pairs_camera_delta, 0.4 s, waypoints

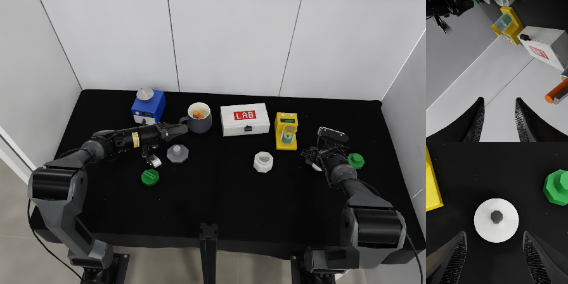R 354 55 1036, 23 3 97, 92 31 -23, 55. L -95 -37 974, 91 -18 37, -38 -8 92, 30. Camera 961, 0 -58 -81

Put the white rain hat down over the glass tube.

R: position x=+14 y=+0 z=+52 rotation rx=+0.4 ry=-0.2 rz=+0.5 grip=-25 | L: position x=+0 y=+0 z=+0 rotation rx=+0.1 ry=+0.0 rz=+0.1 grip=+1
